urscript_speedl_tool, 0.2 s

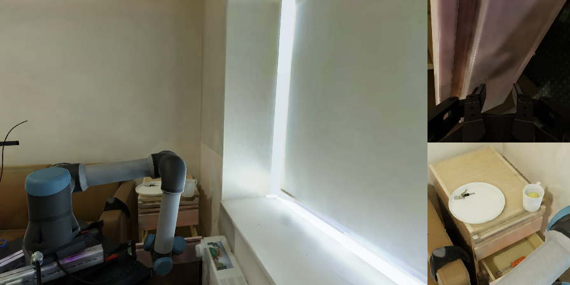R -311 817 1116, -54 64 55, 45 77 -46, 39. Camera 540, 0 13 99, 100 -2 0

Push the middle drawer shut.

speedl(in_tool([0.027, -0.027, 0.038, 0.00, 0.00, 0.00]), a=5)
rq_move(140)
